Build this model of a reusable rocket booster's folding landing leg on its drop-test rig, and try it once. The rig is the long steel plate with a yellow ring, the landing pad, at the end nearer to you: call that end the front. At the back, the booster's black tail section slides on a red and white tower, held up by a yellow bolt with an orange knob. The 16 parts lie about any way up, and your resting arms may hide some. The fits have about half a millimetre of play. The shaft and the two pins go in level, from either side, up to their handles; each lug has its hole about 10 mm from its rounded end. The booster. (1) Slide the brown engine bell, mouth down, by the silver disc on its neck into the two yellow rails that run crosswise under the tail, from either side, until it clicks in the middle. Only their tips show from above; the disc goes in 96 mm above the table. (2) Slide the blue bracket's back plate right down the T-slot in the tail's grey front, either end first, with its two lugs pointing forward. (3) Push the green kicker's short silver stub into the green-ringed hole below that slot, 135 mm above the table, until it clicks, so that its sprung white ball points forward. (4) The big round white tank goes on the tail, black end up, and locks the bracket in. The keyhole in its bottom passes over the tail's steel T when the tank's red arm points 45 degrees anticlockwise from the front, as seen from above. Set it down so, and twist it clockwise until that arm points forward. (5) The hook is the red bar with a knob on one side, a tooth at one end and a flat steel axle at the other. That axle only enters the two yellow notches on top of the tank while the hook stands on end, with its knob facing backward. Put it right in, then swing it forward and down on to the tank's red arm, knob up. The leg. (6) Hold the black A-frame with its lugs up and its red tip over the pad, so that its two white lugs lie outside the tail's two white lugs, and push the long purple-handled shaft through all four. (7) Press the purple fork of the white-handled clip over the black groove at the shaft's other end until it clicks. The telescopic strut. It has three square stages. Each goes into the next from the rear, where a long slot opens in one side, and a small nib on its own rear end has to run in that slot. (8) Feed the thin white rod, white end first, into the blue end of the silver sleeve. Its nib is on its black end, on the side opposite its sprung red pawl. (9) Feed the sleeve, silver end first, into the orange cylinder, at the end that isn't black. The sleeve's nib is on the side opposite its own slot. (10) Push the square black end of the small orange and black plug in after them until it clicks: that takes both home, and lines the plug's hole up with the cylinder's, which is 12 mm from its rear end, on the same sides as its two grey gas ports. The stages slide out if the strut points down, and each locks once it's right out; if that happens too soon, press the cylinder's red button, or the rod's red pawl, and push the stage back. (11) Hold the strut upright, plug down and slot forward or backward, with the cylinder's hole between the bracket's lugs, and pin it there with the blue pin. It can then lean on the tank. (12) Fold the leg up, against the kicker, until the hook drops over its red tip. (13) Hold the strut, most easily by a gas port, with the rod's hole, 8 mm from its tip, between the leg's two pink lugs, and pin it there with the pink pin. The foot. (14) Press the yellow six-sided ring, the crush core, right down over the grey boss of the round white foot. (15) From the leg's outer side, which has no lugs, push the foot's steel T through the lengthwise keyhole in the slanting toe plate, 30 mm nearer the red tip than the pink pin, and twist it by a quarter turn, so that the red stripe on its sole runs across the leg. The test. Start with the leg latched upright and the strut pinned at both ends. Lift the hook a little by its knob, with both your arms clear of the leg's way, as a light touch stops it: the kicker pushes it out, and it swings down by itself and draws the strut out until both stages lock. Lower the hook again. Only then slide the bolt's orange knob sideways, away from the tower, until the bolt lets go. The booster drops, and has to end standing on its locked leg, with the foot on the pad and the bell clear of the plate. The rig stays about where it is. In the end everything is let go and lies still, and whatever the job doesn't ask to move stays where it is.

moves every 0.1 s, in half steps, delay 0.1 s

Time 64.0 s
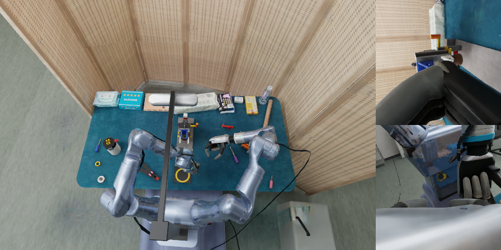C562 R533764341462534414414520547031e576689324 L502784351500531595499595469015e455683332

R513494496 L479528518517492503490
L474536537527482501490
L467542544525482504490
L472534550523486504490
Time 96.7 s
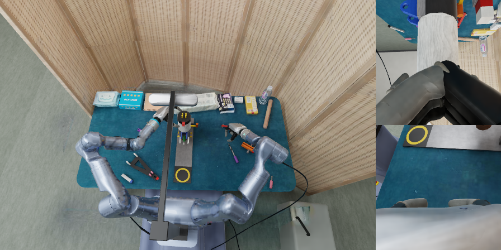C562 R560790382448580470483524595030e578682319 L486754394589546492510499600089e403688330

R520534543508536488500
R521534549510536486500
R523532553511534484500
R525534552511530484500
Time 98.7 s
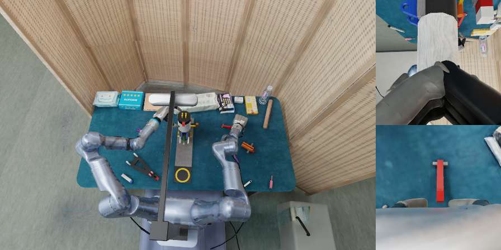C562 R576812413473595513541500591030e543714334 L486754394589545492510499600089e403688330

hold
hold
hold
R496514503
R494526503
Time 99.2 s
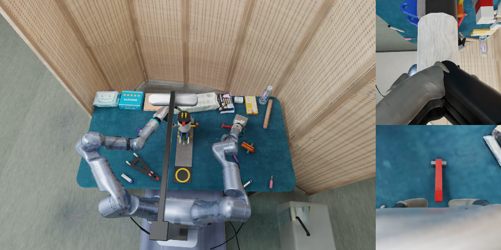C562 R577812414473596513542499591030e543716334 L486754394589545492510499600089e403688330

R492528501500502502500
R496522501
R496516503
R496516501
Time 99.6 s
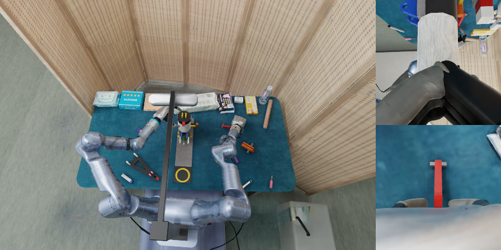C562 R576817414473595513542499591030e543721333 L486754394589545492510499600089e403688330

R498510500
R498510500
R498512502
R496514501
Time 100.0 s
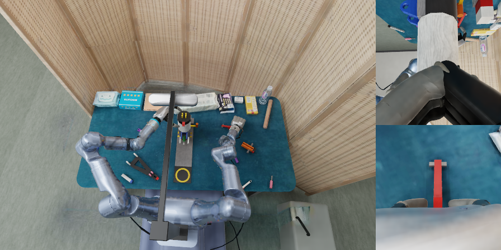C562 R575819415473595513542499591030e543724332 L486754394589545492510499600089e403688330

R498508498500502500473
R500502500500502500473
R500498502500500500492
R498498502500498500492
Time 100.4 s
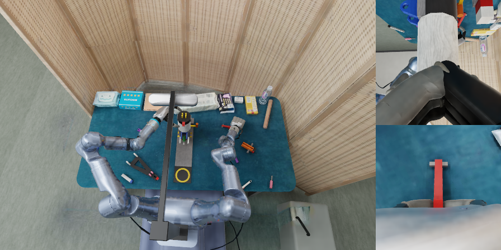C562 R575821414473595513543500590012e543726332 L486754394589545492510499600089e403688330

R500498500500500500492
hold
hold
hold
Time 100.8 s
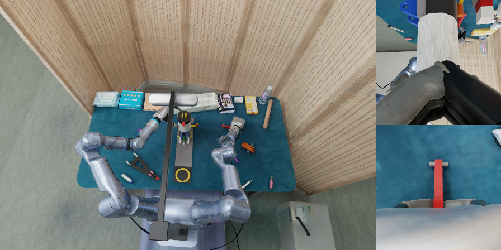C562 R575821414473595513543500590012e543724332 L486754394589545492510499600090e402687330

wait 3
R498474500502498498492 L479492508505498505500
R498446502 L460484517508496511500
R490430512503488483492 L442492530513492518500
R479430518505480473492 L439504535516490524500
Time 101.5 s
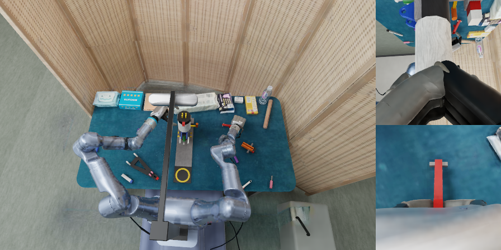C562 R575812415477596514540496591012e540718334 L480752397585552497508493599090e401685329

R482462511503486483492 L461504523511492514500
R484460511503488485492 L467498518508494509500
R479448510503486481492 L458500517508496513500
R471436517507484481492 L449502521508494513500
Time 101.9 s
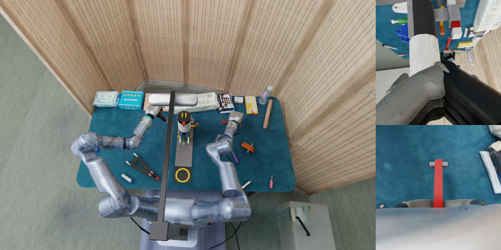C562 R570802417489598514529490595012e534711334 L472752401580560504505487599090e401684328

R471436517507486483492 L468502514505496507500
R470440511503486481492 L487502504
R466434516505486481492 L496500501
R479458510504492489492 L496500501
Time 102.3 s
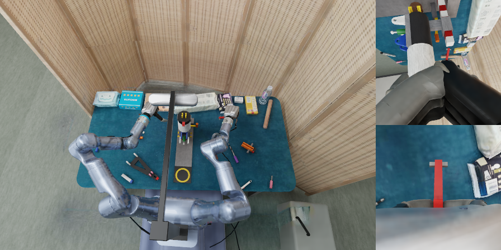C562 R564791420499599516519484597012e529704333 L468752403578562507503485599090e400684327

R479460508503492491492 L496500501
R474450505502490487492 L496500501
R462434515505486485492
R477460508503492491492
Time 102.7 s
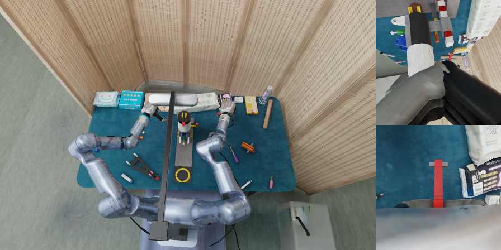C562 R559781422506598519510480598011e524698331 L468752403578562507503485599090e400684327

R479462506503492491492
R472450505502490487492
R461434511505486485492
R477458508505492491492
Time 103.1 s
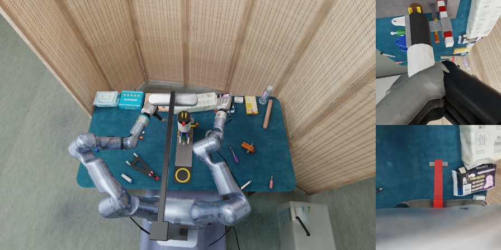C562 R553771423513597522501478598011e520693329 L468752403578563507503484599090e400684327

R478462504503492491492
R472450503502490487492
R459434509504486487492
R476462504503492493492
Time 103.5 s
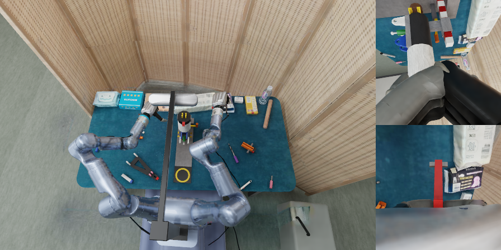C562 R546759425519595526491475597011e516686325 L468752403578563507503484599090e400684327

R478464502501492492492
R469454499500490488492
R457434508506486487493
R476462502503492493493
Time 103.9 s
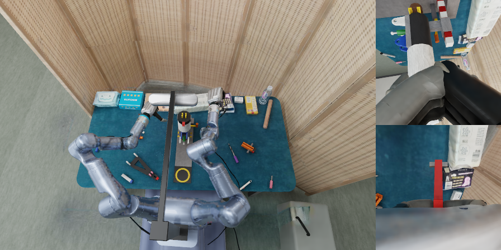C562 R541751425523593528484475595011e514681322 L468752403578563507503485599090e400684327

R478464500501492494493
R469452499502490489493
R458436503506486487493
R476462500503492491493
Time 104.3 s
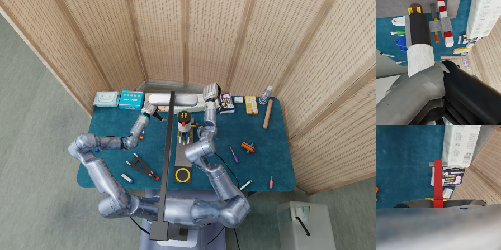C562 R534742425527591532475474593011e513676318 L468752403578563507503485599090e400684327

R475466498501492492493
R467454496500488490493
R455438498504484487493
R475462498503490491493
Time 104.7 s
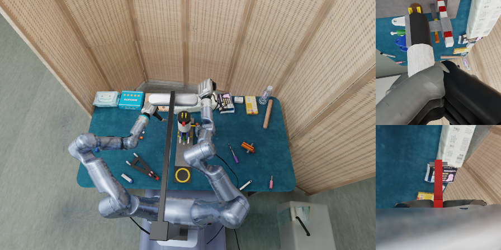C562 R527732425531588536466475591011e512671314 L468752403578563507503485599090e400684327

R475468494503490493493
R468456491502486489493
R454440492504482487493
R471464495503490491493
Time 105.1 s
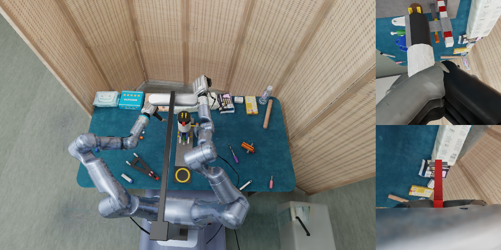C562 R521723424533585541456476586011e513666310 L468752403578563507503485599090e400684327

R472470491501490492493
R463460486502484487493
R451442486504480487493
R470468491501488494493
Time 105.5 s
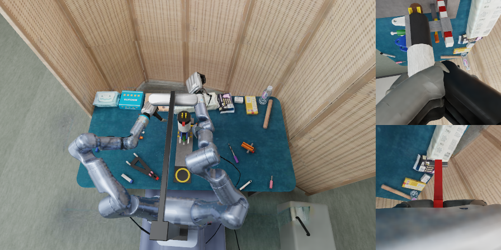C562 R514715422535582546446478581011e514660305 L468752403578563507503485599090e400684327

R471472485503486491493
R461464476502478487493
R455460477504478489493
R459464473504474487493
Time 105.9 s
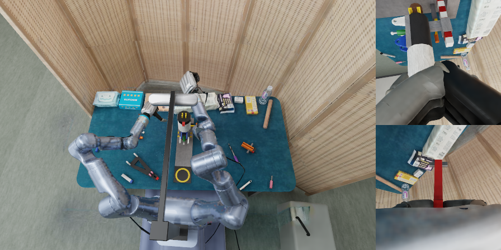C562 R505706418534578553433481572011e520654301 L468752403578563507503485599090e400684327

R455472461501470484493
R471478475502480489493
R477492472501478492493
R471496460502470487493
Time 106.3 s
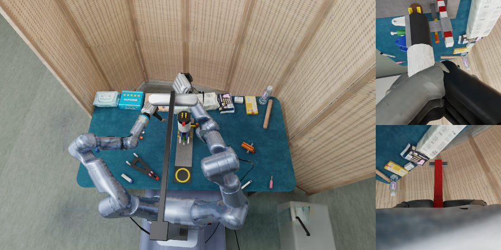C562 R499702412531575559421486560011e528650298 L468752403578563507503485599090e400684327

R472504454502464487493
R478516453500464488493
R490530455500464490493
R492536457502464489493
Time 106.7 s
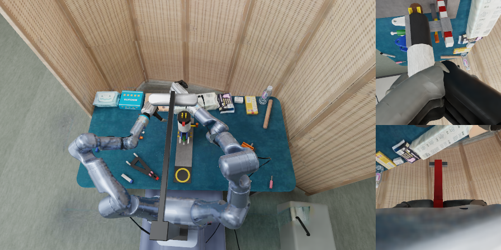C562 R493704403522572566408493538011e540648298 L468752403578563507503485599090e400684327

R502544465501466492493
R505542473499470494493
R509534482499476494493
R504528489500486498493
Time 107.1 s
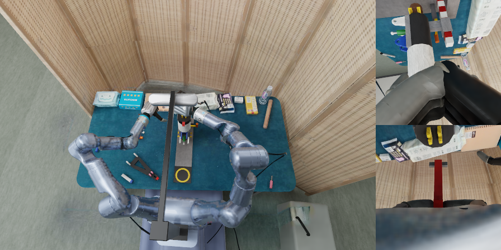C562 R493713395509571570401499514011e548650303 L468752403578563507503485599090e400684327

R503526495502492498493
R504524497
R504520499500496500493
R502516500
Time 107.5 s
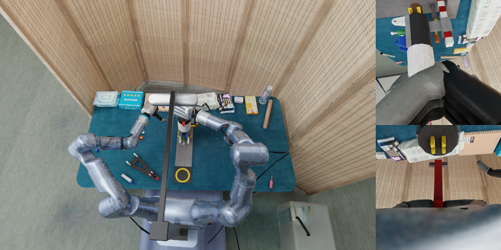C562 R493717394506571571400499510011e549652306 L468752403578563507503485599090e400684327

R502514500500496500493
R502514500
R504516501500496498493
R502510500
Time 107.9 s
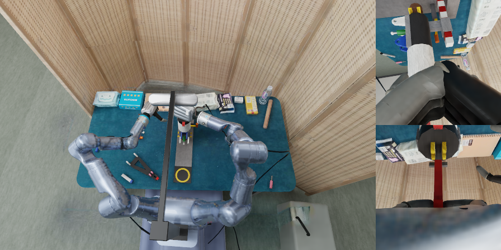C562 R493720394505571571400499507011e549654308 L468752403578563507503485599090e400684327

hold
hold
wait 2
R500506500500502500493
R500510500
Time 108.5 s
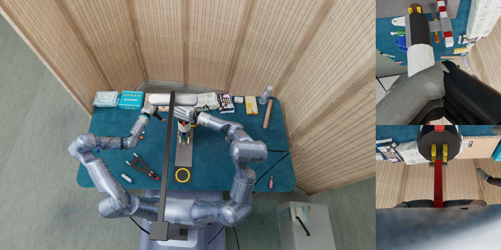C562 R493720394505570571400500506011e549654309 L468752403578563507503485599090e400684327

R500512498
R502512500
R500510500
R500514498
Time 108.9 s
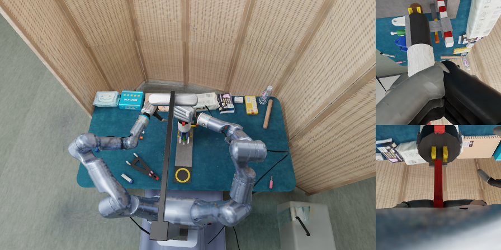C562 R493722394505570571400500507011e549655310 L468752403578563507503485599090e400684327

R500512498
R501512496
hold
hold
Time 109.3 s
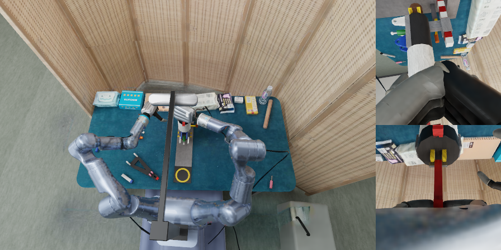C562 R493723394505571571400500507011e549655310 L468752403578563507503485599090e400684327

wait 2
R500506500
R500512500
R500514500
R500514500
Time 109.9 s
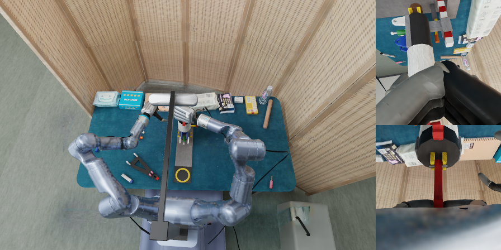C562 R494725394505571571400500507011e549656311 L468752403578563507503485599090e400684327

R500508500
hold
hold
hold
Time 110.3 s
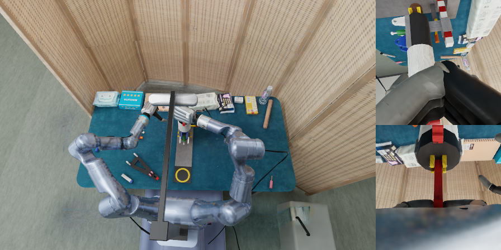C562 R494726394505571571400500507011e549657312 L468752403578563507503485599090e400684327

R500502490514498502493
R500502480528496499493
R500506476531498501493
R498506478533500500493
R498510478531502503493
